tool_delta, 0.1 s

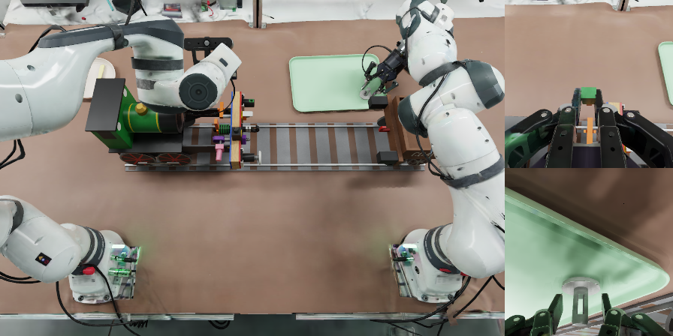R 450 1007 702, -56 71 -43, 62 1 -79, 44. L -116 725 578, -3 71 70, 100 1 3, 15. Camera 1039, -1 94 35, 100 1 0

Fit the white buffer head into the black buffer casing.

R500500500500500500496 L499501499500500500485
